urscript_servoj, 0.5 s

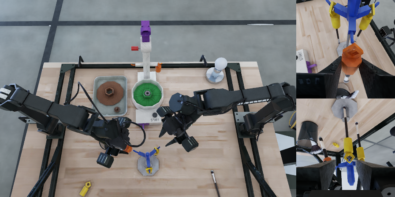R joints 5 90 80 -38 -23 -18, -103 -52 241, -44 58 -68, -83 -55 7, 37. L joints -18 84 71 -38 3 4, -128 90 207, -24 -59 -77, -93 38 0, 27. Camera -294 4 1020, 42 1 -91, 0 -100 -1
servoj([0.0855, 1.5792, 1.3909, -0.6599, -0.4073, -0.3140]) # right
rq_move(135) # right
servoj([-0.3127, 1.4723, 1.2462, -0.6699, 0.0446, 0.0649]) # left
rq_move(168) # left

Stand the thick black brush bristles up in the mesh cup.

servoj([-0.0487, 1.6042, 1.4749, -0.8259, -0.4914, -0.0676]) # right
rq_move(133) # right
rq_move(255) # left
